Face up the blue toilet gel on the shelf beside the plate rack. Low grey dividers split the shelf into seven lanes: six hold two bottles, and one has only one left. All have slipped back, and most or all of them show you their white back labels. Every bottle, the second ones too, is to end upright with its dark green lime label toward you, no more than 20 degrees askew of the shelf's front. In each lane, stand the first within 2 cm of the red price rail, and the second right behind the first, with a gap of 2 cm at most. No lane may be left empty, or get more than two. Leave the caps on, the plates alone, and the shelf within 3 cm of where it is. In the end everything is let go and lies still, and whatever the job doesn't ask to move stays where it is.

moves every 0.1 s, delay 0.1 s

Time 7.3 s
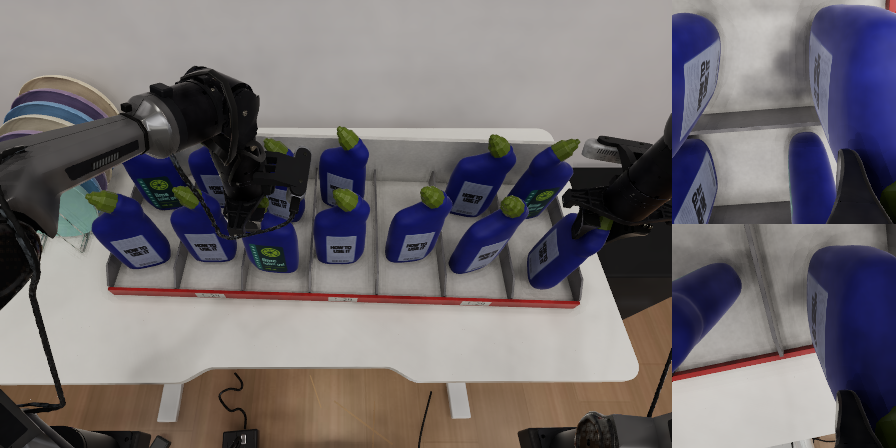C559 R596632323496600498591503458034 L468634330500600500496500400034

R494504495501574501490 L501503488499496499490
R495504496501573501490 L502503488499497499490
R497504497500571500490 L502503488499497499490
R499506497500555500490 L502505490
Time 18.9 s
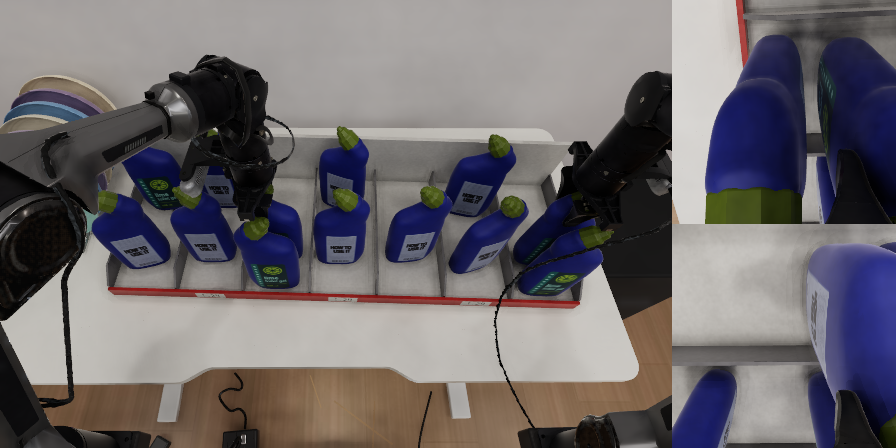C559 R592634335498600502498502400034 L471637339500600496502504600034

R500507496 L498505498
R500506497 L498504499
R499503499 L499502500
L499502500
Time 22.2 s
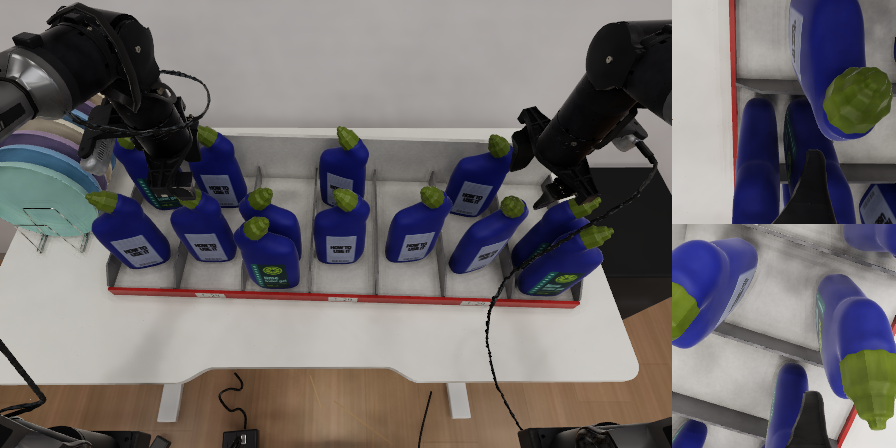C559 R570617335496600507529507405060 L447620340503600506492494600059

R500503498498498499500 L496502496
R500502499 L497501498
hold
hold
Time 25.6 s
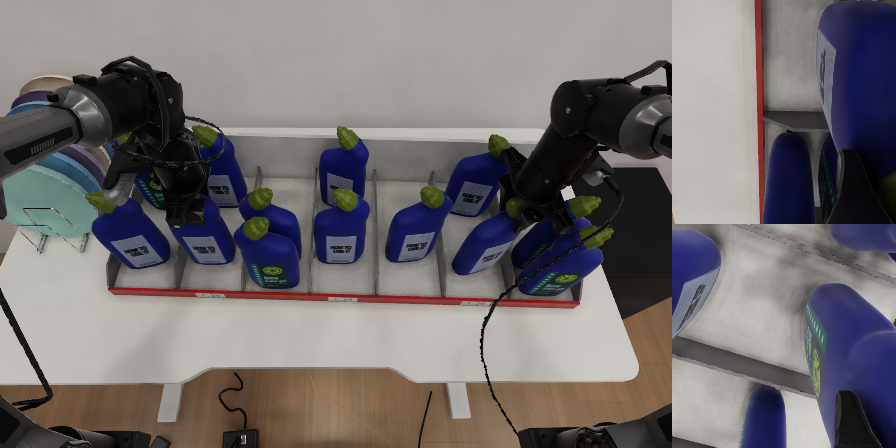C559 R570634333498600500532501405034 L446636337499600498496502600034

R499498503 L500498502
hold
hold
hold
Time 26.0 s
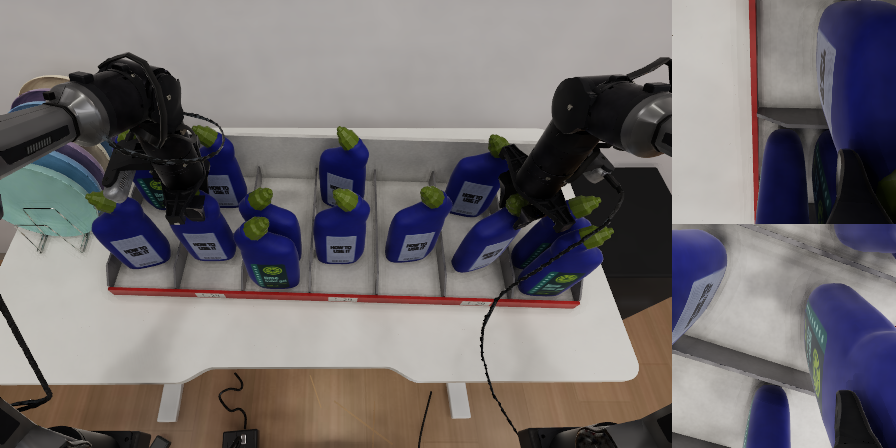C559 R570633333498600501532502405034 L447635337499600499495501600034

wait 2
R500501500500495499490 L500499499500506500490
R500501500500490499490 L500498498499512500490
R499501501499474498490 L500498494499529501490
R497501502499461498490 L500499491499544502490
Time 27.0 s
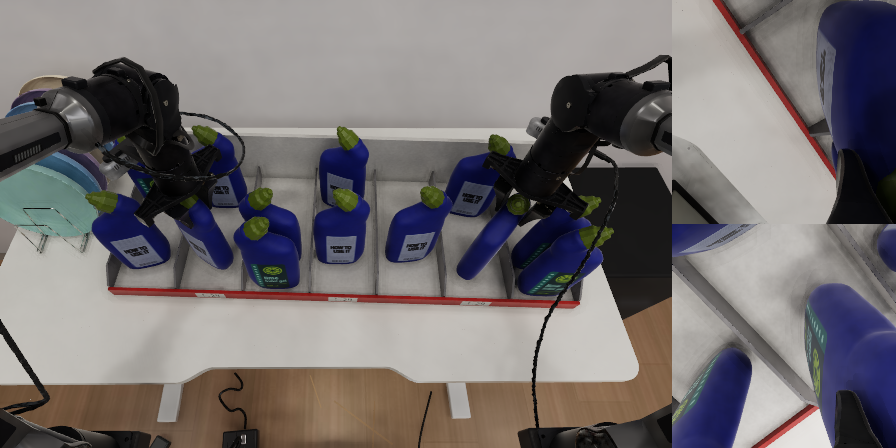C559 R569632334498600499585502447034 L446634331497600497567504574034

R493503492500438497490 L492503490501570502490
R493503491500438497490 L491502493502570502490
R493503491500438498490 L490503496502569502490
R492503491500439498490 L490503497502569502490
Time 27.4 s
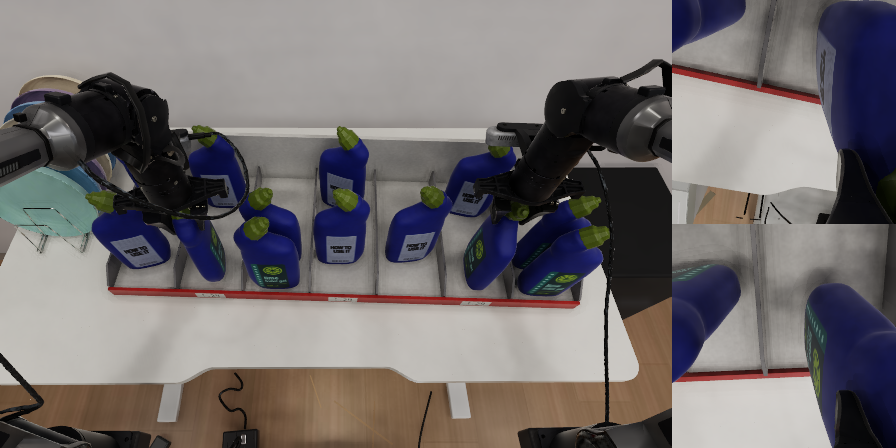C559 R567632332499600497599501512034 L443634327497600499600503505034

R492503489500439498490 L491503499502569501490
R492504487500439498490 L491502499502570501490
R493504485500439498490 L493502499501569501490
R493504484500439499490 L495502499501569501490
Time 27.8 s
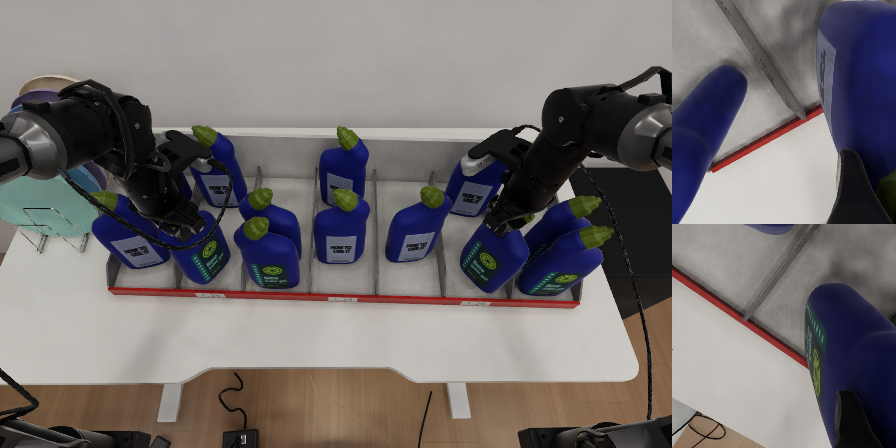C559 R566632329502600497569501572034 L439634326497600502574503433034

R494504484500442499490 L498503500501565500490
R495504486500445499490 L500503500501562500490
R496506489500459499490 L501505500501545499490
R497507492500471500490 L502506500500531499490
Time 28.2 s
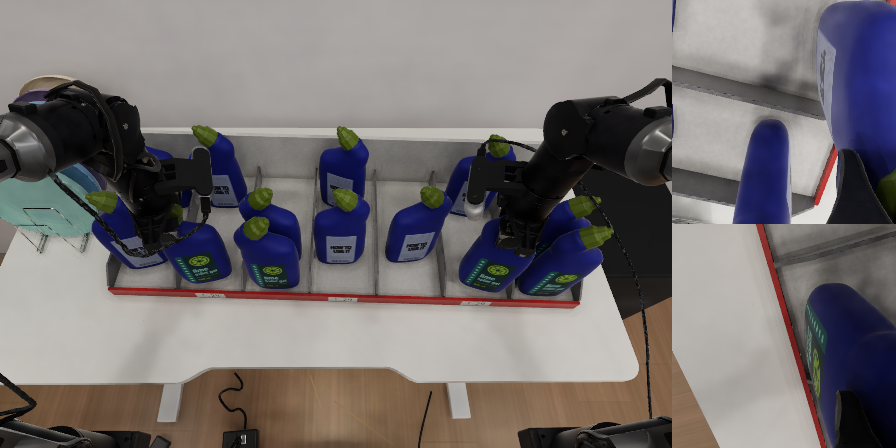C559 R564632325502600498516502599034 L437635326499600502513503401034

R497511495500485500490 L503510500500515498490
R498513496500493500490 L503513500500506498490
R498511497 L503512500
R498509498 L502510499
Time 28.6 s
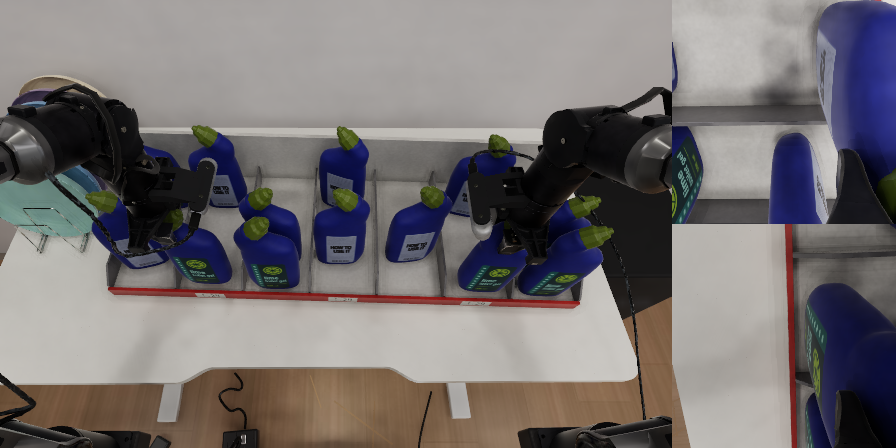C559 R564634325502600499504501600034 L437636326499600504500504400034

R498507498 L502508499
R498507497 L502507499
R498507497 L503507499
R498507497 L503507499
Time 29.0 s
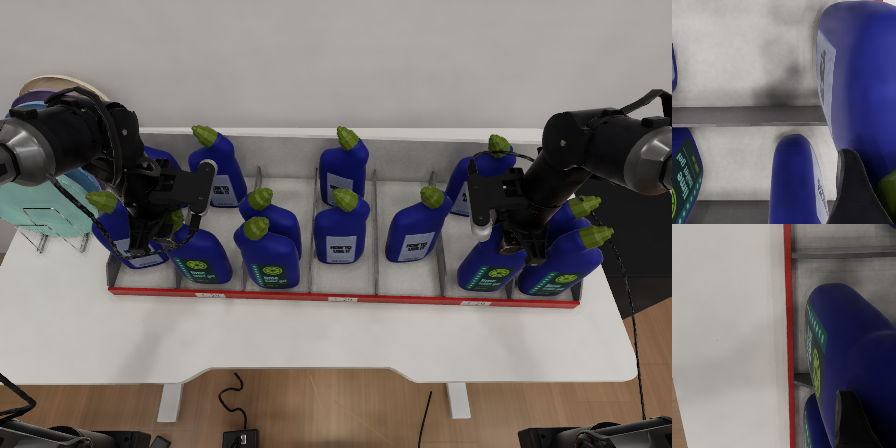C559 R564635325502600499504501600034 L437636326500600504500504400034

R499506498 L502506499
R499504498 L501504499
R500502499
hold
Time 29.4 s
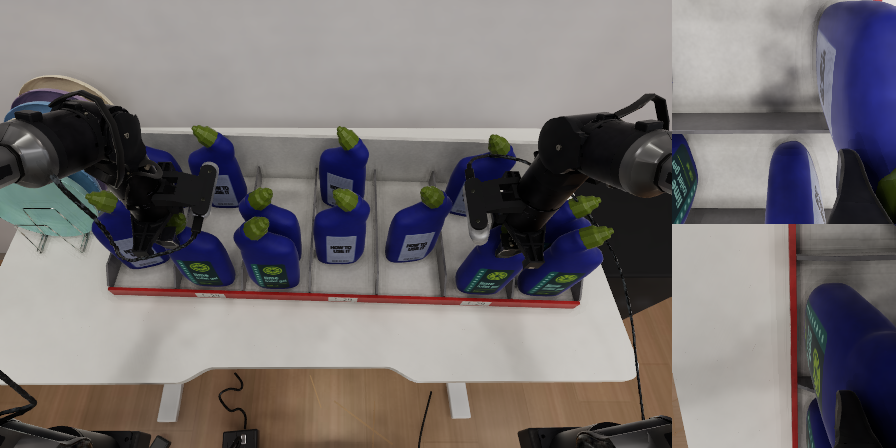C559 R563636324502600499503501600034 L437638326501600503501503400034

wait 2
R499503501 L499502501
R498506501501500500490 L499505501
R498505501501500500517 L499504501501500500517
R499503501501500500517 L500502501501500500517
R500502501501501500514 L500501500500501500514
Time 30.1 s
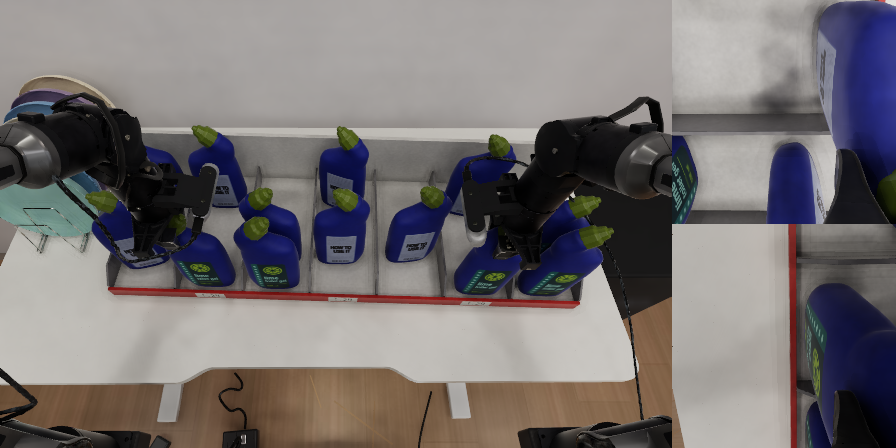C559 R563637325502600500503500600048 L437638327501600504501504400048

R500502499 L500502499
R501502498 L499502498
R501502497 L499502497
R501502497 L499503497
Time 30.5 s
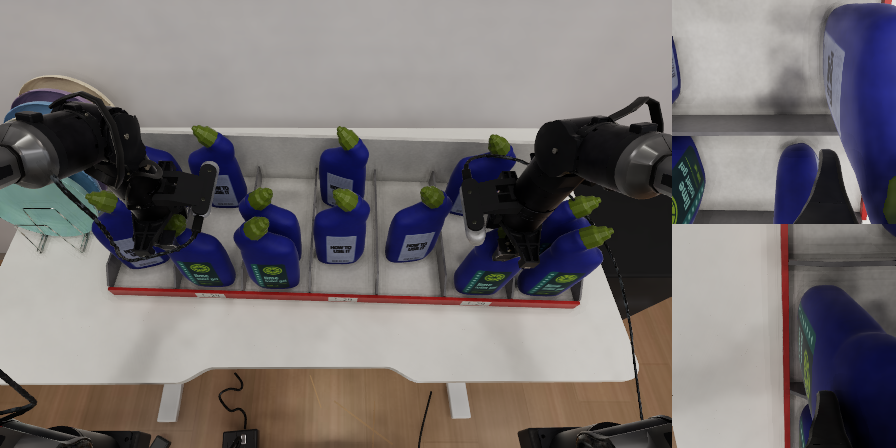C559 R562637325502600501503499600049 L437638327502600505500504400049

R501495496498500499500 L499496497
R501487496 L499489496
R500470497499501499506 L499472497499500500507
R501455498499501500506 L499457497499500500507
R501451501499501500509 L500454499499500500510
R503454502499501499506 L500457500499500500507
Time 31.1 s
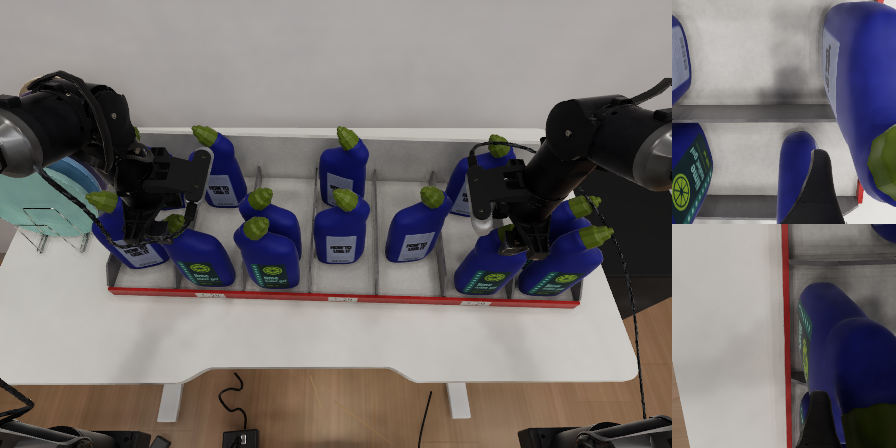C559 R562625325501600501503499600057 L437627328502600505501505400059

R507466522501504499500 L504468520502499500500
R511476541504507500500 L509477539505499500500
R517486560506510500500 L513486559508499500500
R520494569506511500500 L514494569508499500500
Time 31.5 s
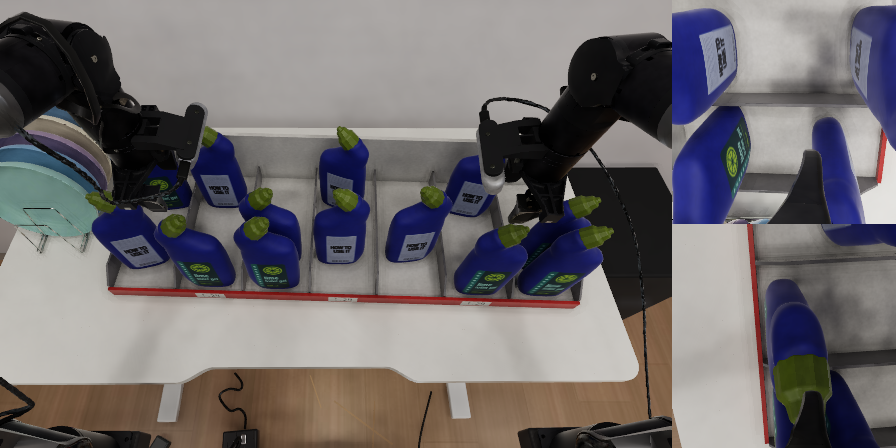C559 R563615337501600506508493599060 L440617340503599512501512401062

R521500573506511501500 L515499573509499500500
R521503574507511501500 L515502574509499500500
R518504558505510501500 L512504558507499500500
R514504542503509501500 L509505542505500501500
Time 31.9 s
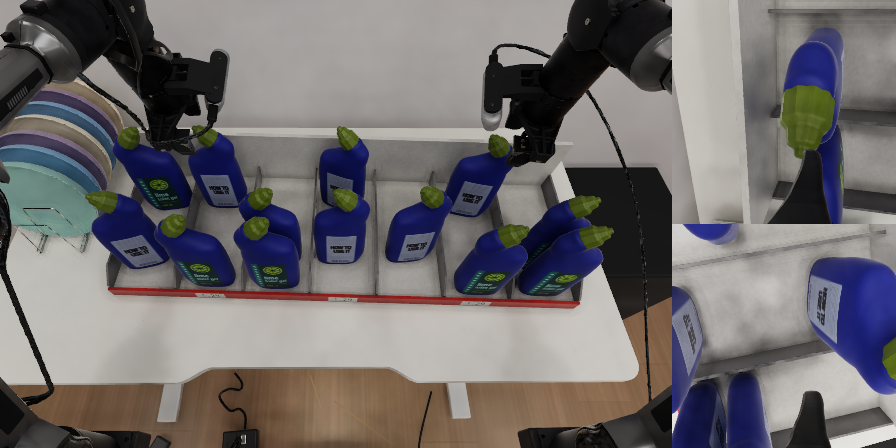C559 R569615361501599515519485597060 L445617365505597523503523403062

R509503521501506501500 L504504520
R506502509500503500500 L501503508
R505502502 L500502500
R504501501 L500502499
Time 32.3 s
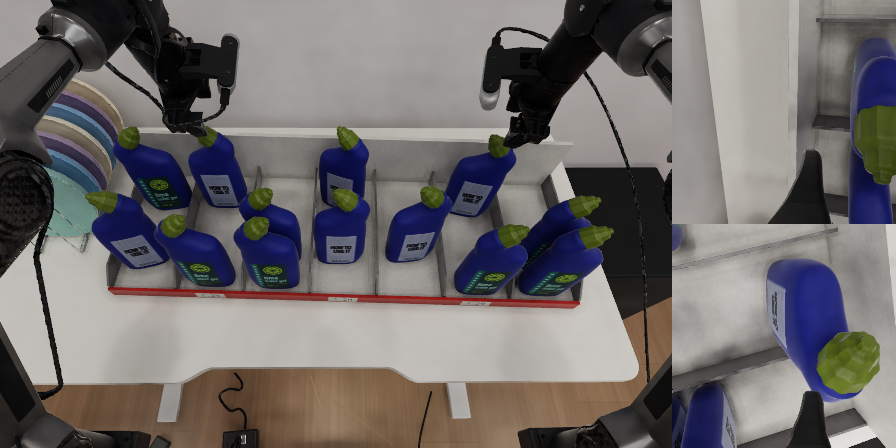C559 R570616366501599517523483596060 L446618370505597525503525403062

R504501501 L499502499
R504502501 L499502499
R503501500 L500502499
R502501500
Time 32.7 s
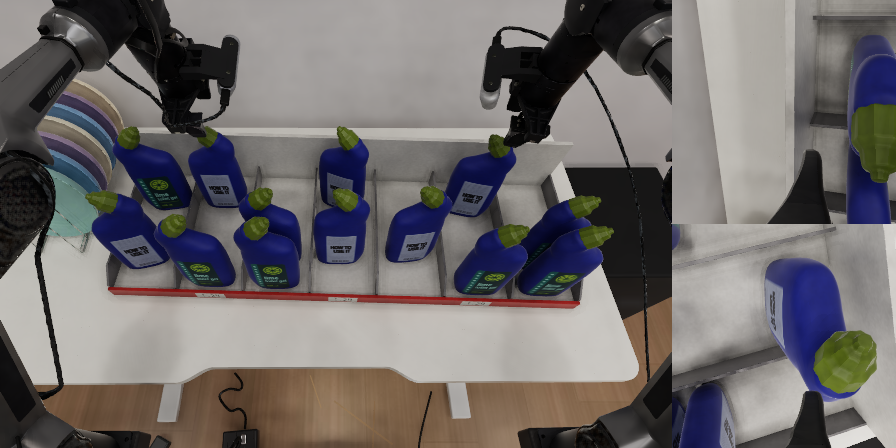C559 R570616367501599517523483596060 L446618370504597524502524403062

hold
hold
hold
hold
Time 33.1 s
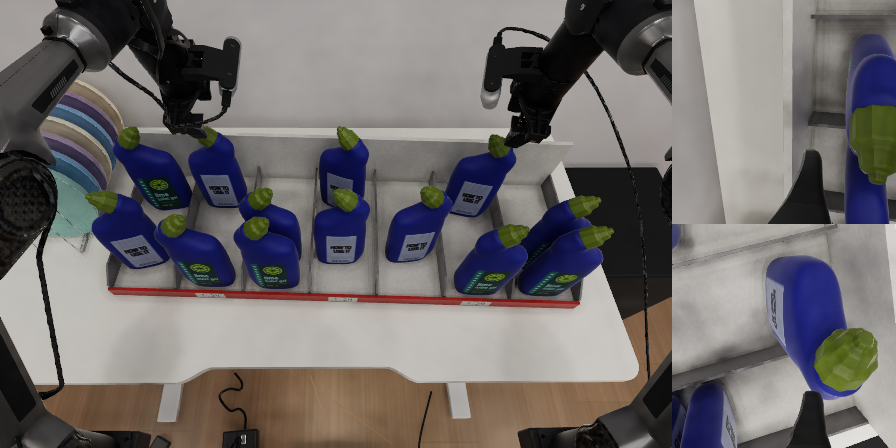C559 R571616367501599516524484596060 L446618370504597524502524403062

R500507499498500500500 L499511501498499500500
R501513499496500500500 L499521502495499501500
R501528499493500500500 L499537503492499501500
R501538499490501500500 L499548503490499502500
R500542498490500500500 L499546502491499502500
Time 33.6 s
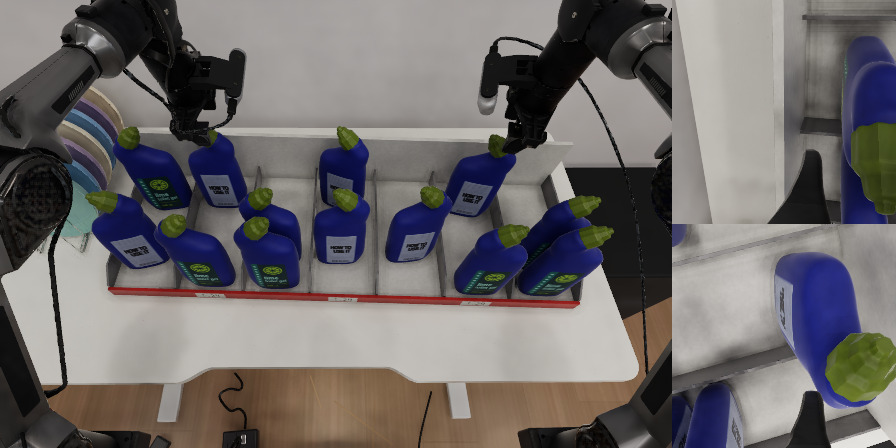C559 R571624366501600510524490597060 L446628370502599517502517401062

R499540498490500500500 L498540502492499502500
R499531499493500500500 L497524503496499501495
R499524500495500500500 L498512503498500500495
R499513500498500500496 L497503497499500500484
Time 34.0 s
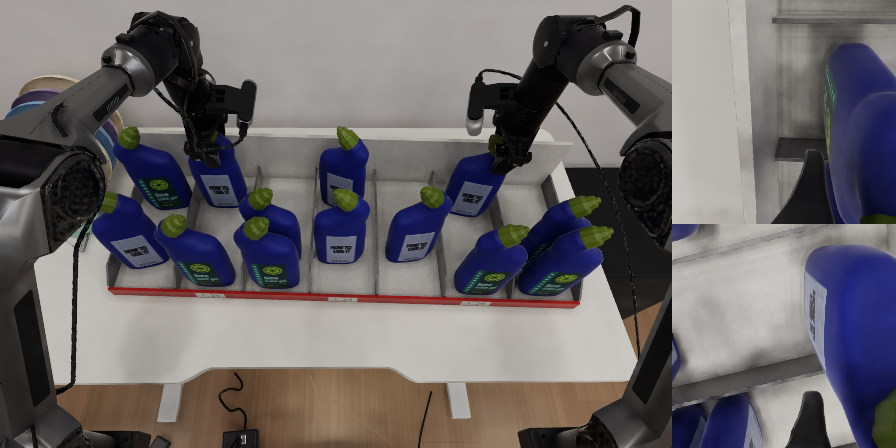C559 R571636365502600499525500597060 L446639370500600509502509400058

R499506501 L497499491498500499486
R499502501500500500460 L497499492498500500460
R499501501500500500460 L497497495499500500460
R499501501500499500460 L497498497500500499466
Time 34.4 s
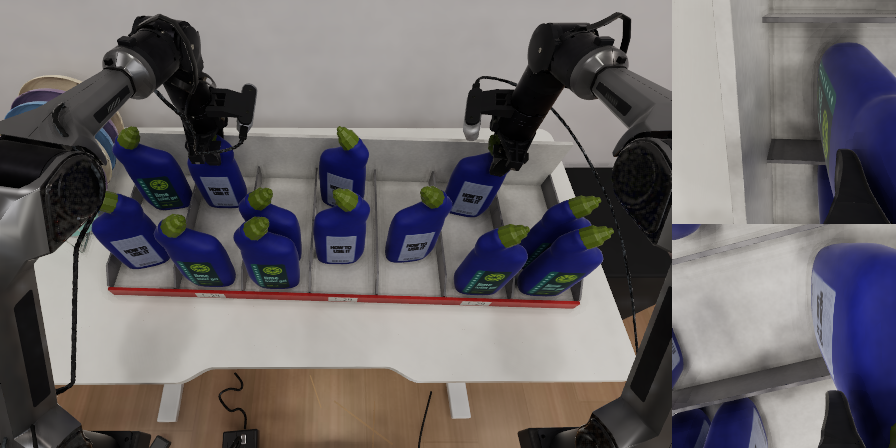C559 R571637366502600498525501597034 L446640368500600508502508400035

R499501500500499500467 L498498497500500499466
R499501500501499500467 L498498497500500500466
R499501500501500500467 L498498497
R499493499 L498491495501500499490
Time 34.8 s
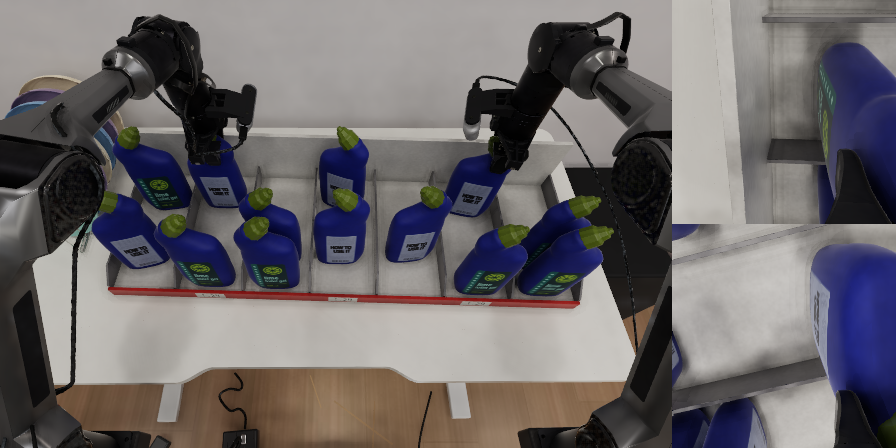C559 R571637366502600498525501597034 L446640368500600508502508400034

R499485496502500500490 L498484494
R499483494 L499482491
R500482493 L501480491
R500482496503499501490 L501481496503500498490
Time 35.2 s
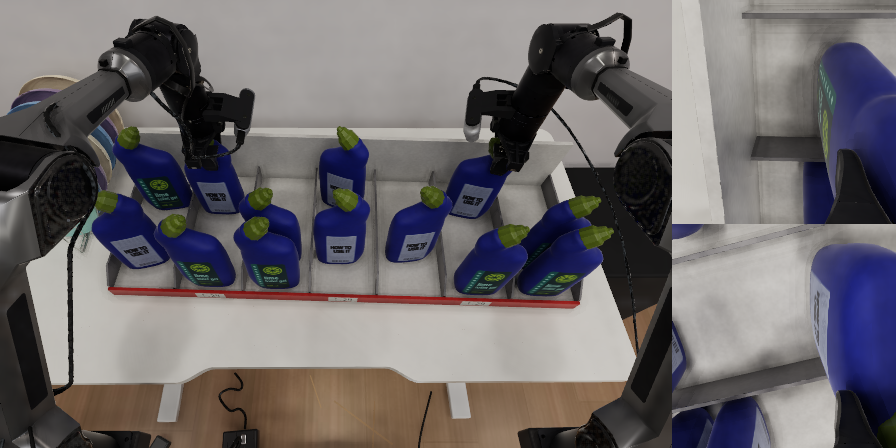C559 R571637364502600497525502597034 L445640364499600504502504400034

R500482499504499501490 L502481502505500498490
R500482502504500500490 L503482506506500497490
R500482503505500500490 L503482507506499497490
R500482504505500500490 L503483508506499498490
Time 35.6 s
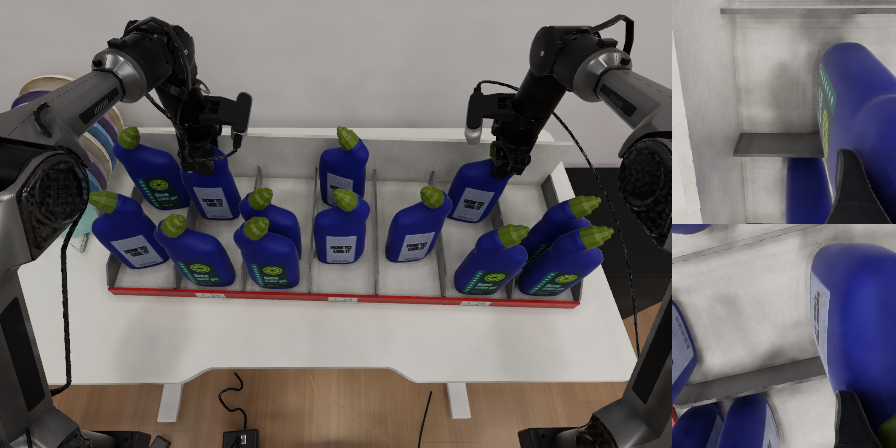C559 R571637363502600496525503597034 L445639362500600503502503400034

R500482504505500500490 L503483508506500498490
R499484504504500500490 L503485508505500498490
R500489503503500500490 L503489507504500499490
R500494503 L502494505
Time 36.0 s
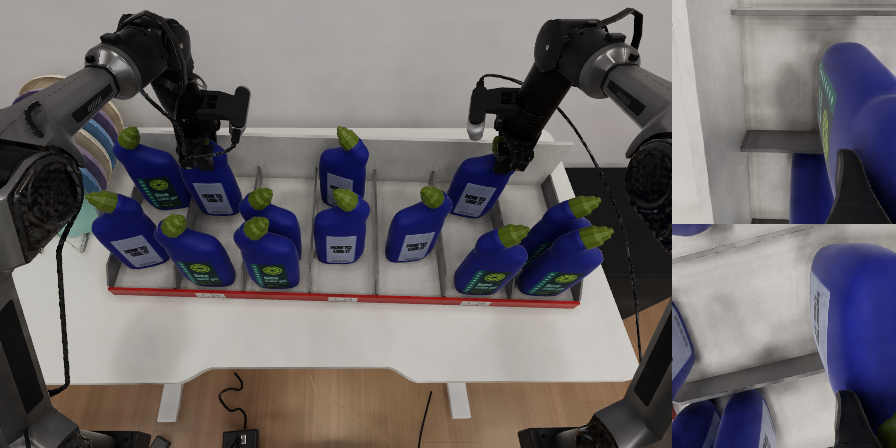C559 R571633363502600500525500597034 L445635363501600507503507400034

R500497502 L501498503
R500498502
hold
hold
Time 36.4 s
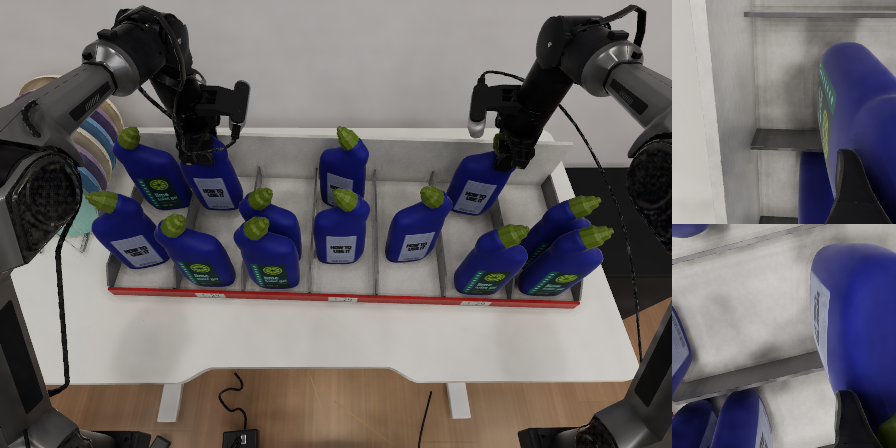C559 R571633364502600501525499597034 L445635364501600508503508400034

hold
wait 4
R500501498499507501490 L501502499499493499490
R499502496499513501490 L501504499499486499490
R498502489498533502490 L500504497498465498490
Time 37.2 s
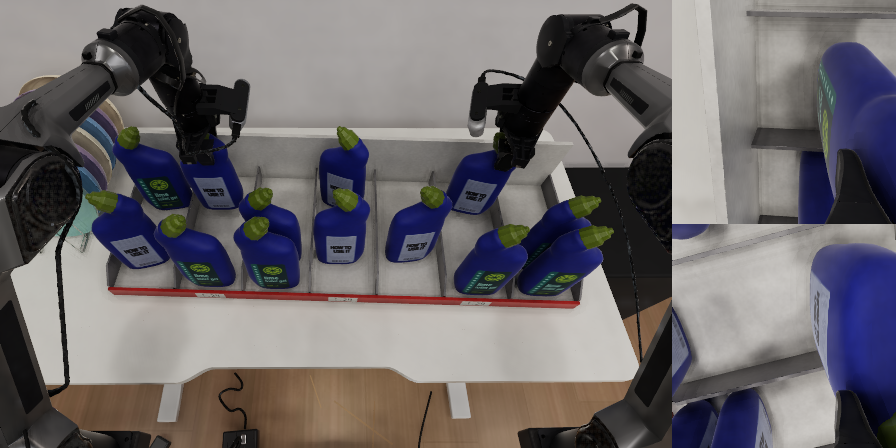C559 R571633363502600500529499596034 L445635364501600508508508401034

R497503482497549503490 L500504496498448497490
R495504474497562504490 L497504490497435497490
R492504469497567503490 L494505486496429497490
R489504469499569503490 L490505481495426497490
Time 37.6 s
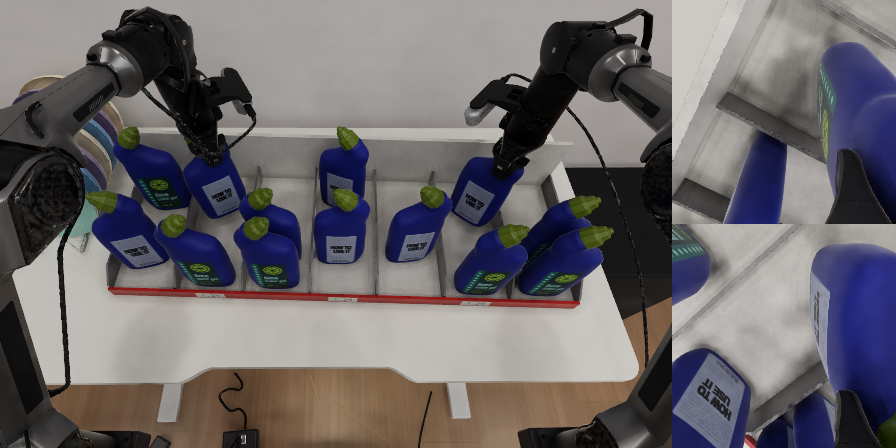C559 R572633355500600496579503561034 L446636362499600506567505426034

R487504470500570503490 L487502479496425498490
R485504472501570502490 L486501476497425498490
R486504475501570502490 L484500475498425499490
R487504478501570502490 L483501473498425499490
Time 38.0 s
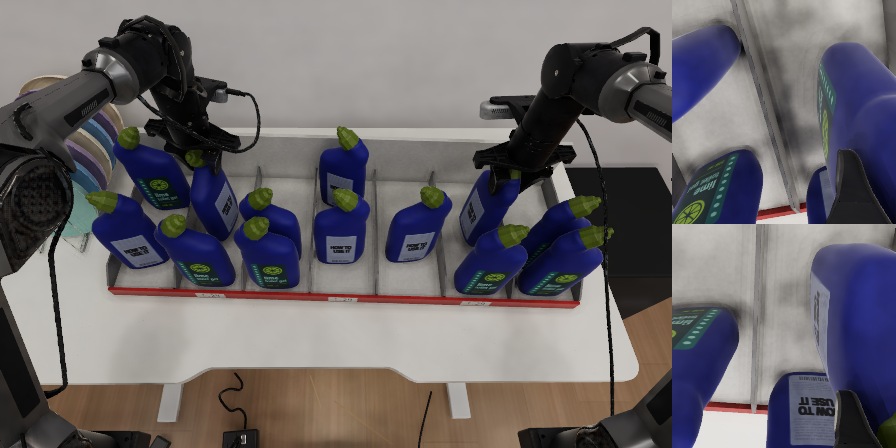C559 R568632344497600497599503486034 L445636355497600500600503500034

R488504480501570502490 L483502472498424499490
R490504483500570501490 L484502471498424498490
R492505485500570501490 L485502471498424498490
R494505488500567501490 L488502472498427498490
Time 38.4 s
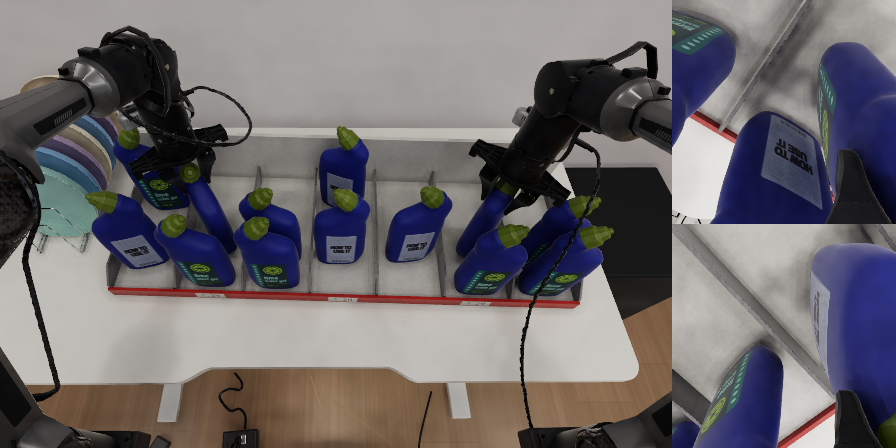C559 R564632338495600500559503419034 L441636347498600497567504574034

R497505490500565501490 L491502472498429499490
R499507492500549500490 L494504478498446499490
R500509494499534499490 L497507482498461499490
R500513495499517499490 L498510488499480499490
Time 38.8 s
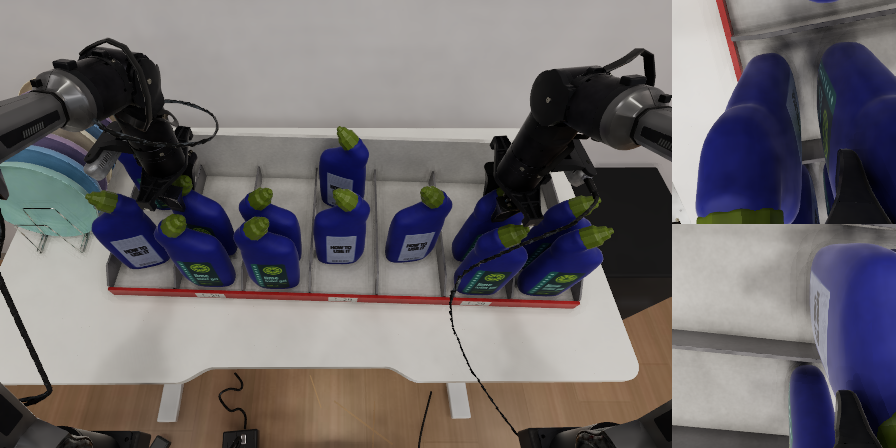C559 R562632336496600503501503400034 L439636341499600496508504600034

R500515496499507499490 L498513492499490499490
R500514496 L498510495498496499490
R501512496 L498506495
R500510496 L498504495
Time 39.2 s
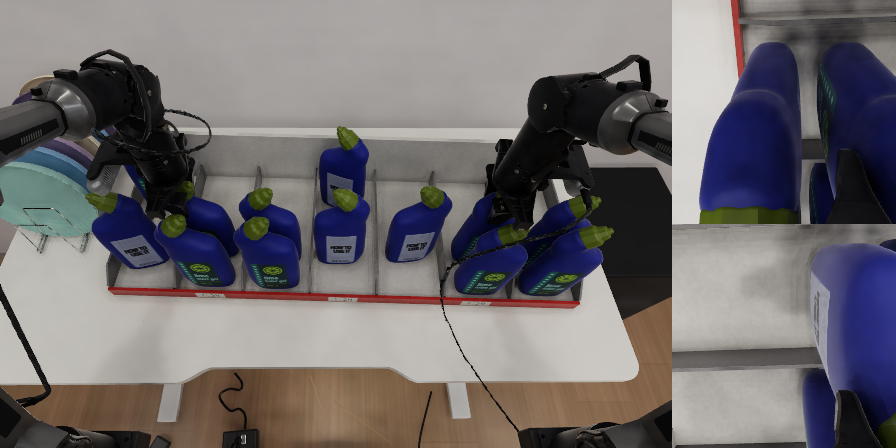C559 R562634336496600504495504400034 L439638341500600498501502600034

R500510496 L498504495
R501510495 L498504495
R501510495 L498504495
R501508496 L498504495
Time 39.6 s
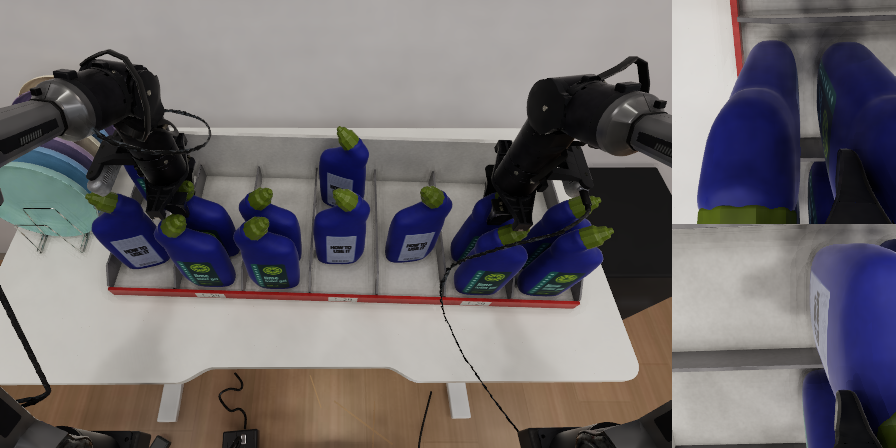C559 R562635335497600504495504400034 L439638341500600498500502600034

R500505497 L499504495
R500502499 L499503496
L500502497
L500502498
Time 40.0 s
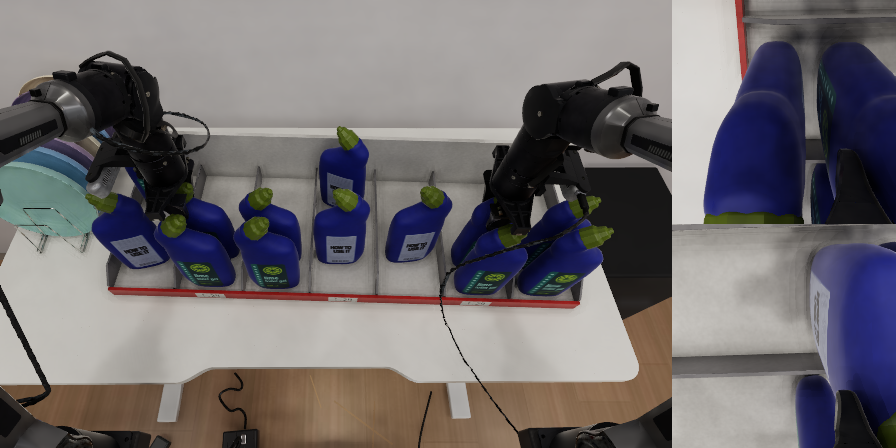C559 R562636334498600503496503400034 L439639340500600496500504600034

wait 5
R500504500 L500502499
R500507501 L499504499
R500506501500500499514 L500504500501500500514
R500504500500500499510 L500502501501500500510
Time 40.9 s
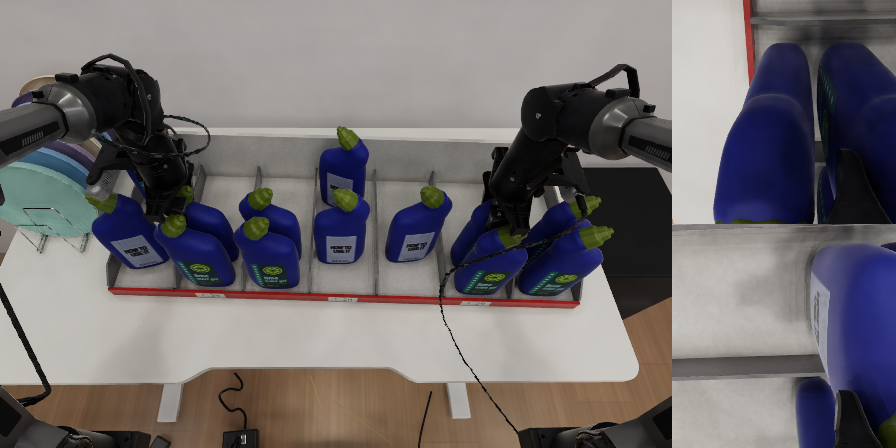C559 R562637335498600502496502400035 L439640339500600495500505600035

R500502500500500499508 L500501503502500500508
R500502499 L500502502
R499502499 L500503502
R499502499 L500504501
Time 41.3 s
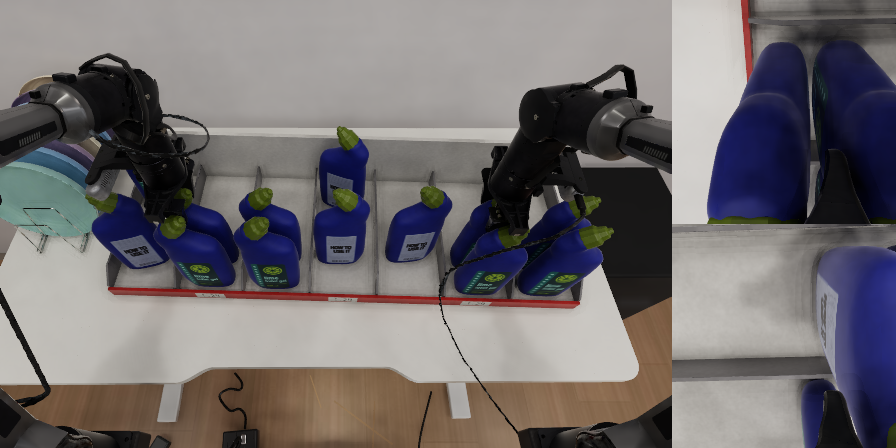C559 R562637335499600504496504400044 L439639339500600496500504600044

R499495498 L500496500
R500487497 L499489499
R500469497499500500508 L499471498500500500508
R500454497499500500508 L499455498500500500508
R498451496500499501513 L497450498504499500512
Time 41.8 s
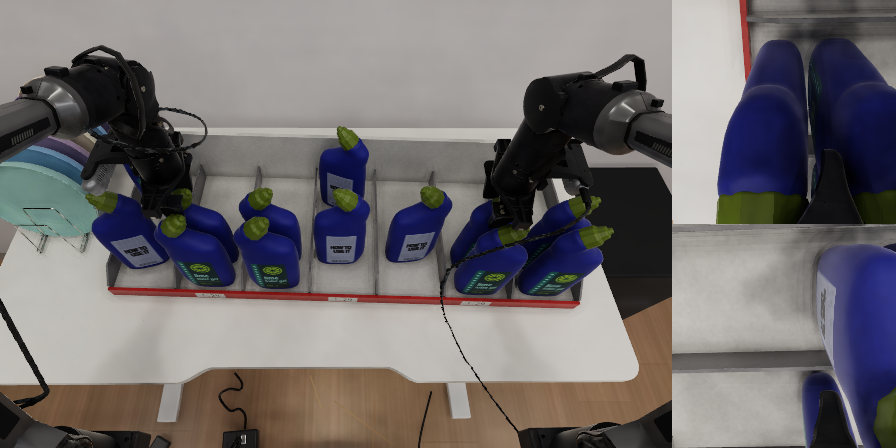C559 R562629336499600505496505400051 L439632340500600498499502600051

R496455496502499501510 L495454497507498499509
R480469498503496502505 L478469495506492500505
R464480502503493502500 L461481495504487501500
R452492505502491502500 L447494493500484501500
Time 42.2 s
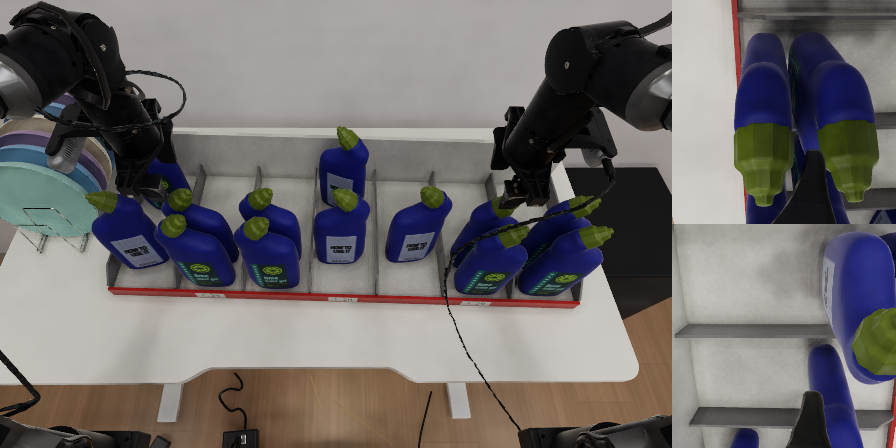C559 R557617337497599510500510400060 L434619340501600507492493599060

R447500506500491502500 L442503491497483502500
R455507505498492501500 L451508491495485501500
R464510503497493500500 L461509492495487500500
R480508500497496499500 L478508493496493500500
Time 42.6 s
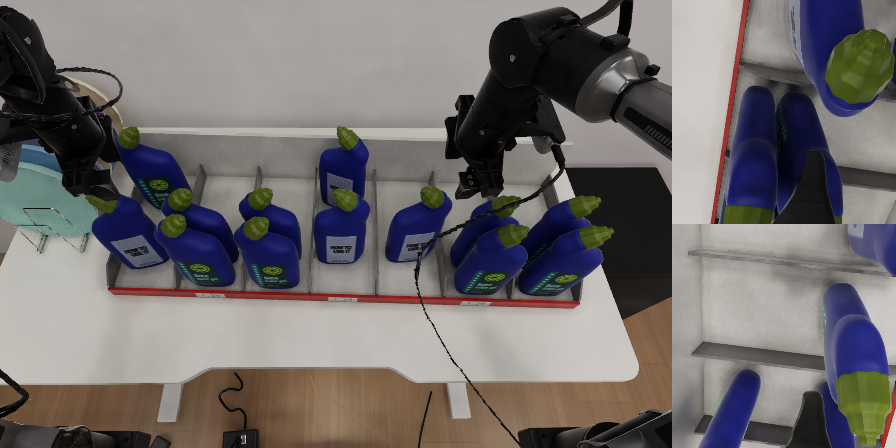C559 R541616339494599512510512401060 L416619339499600506473494596060

R492506499 L491507495496497500500
R499505498 L499507495496500500500
R502504498 L500507496497500500500
R502504498 L500506496497500500500
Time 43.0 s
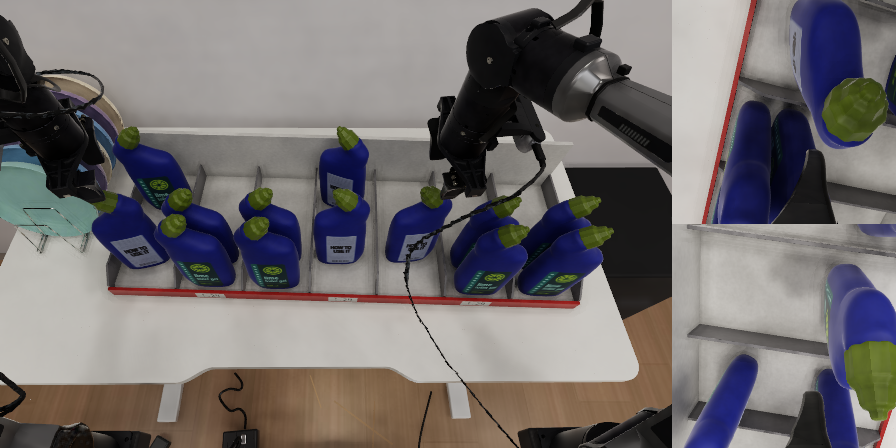C559 R539617339494599511511512401060 L414619339499600506470494595060

R502504498 L500506496497500500500
R501504499 L500505497
R501502499 L500504497
L500502498
